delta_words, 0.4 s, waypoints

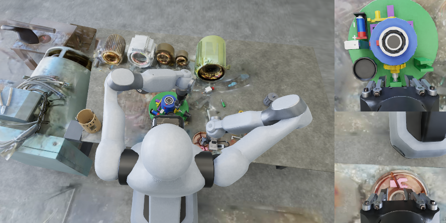R 263 1237 403, 1 100 1, -100 1 7, 36. L 92 1160 643, -1 100 1, 54 0 84, 42. Camera 1291, 1 89 46, 100 -1 0

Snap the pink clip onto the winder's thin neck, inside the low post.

R left 1 down 33 near 4 tipaway 0 open 1 L right 0 tipaway 0 open 1
